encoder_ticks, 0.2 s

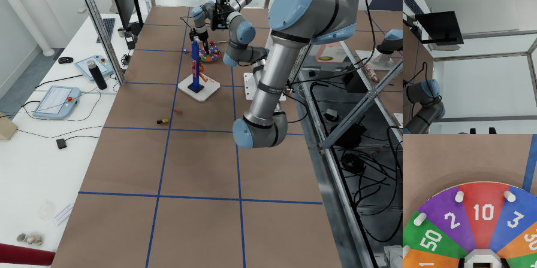R joints 41 -76 101 -90 128 48, 390 -355 41, -26 -3 -96, 7 -100 1, 44. L joints -25 -116 -126 -158 -87 -103, 337 9 532, 35 -94 -5, -3 -7 100, 18. Camera 383 1114 1006, 2 -57 -82, -100 -4 0
2514,1188,3192,1024,3509,2596,44,1768,733,613,253,1055,877,18

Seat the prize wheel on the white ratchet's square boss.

2521,1179,3285,988,3478,2555,4,1768,733,613,253,1055,877,18
